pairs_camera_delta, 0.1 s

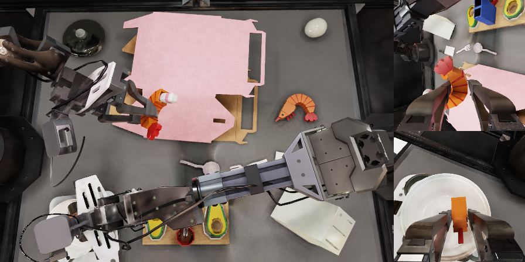R -250 183 588, -72 28 64, -33 -94 5, 21. L -86 -28 492, 71 36 61, -69 20 69, 25. Camera 698, -1 -24 -97

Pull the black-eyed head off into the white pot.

R: position x=-1 y=-2 z=-6 rotation rx=-0.3 ry=-0.4 rz=+0.2 grip=+10 | L: position x=+2 y=+5 z=+1 rotation rx=-1.2 ry=-0.3 rz=+0.3 grip=-25
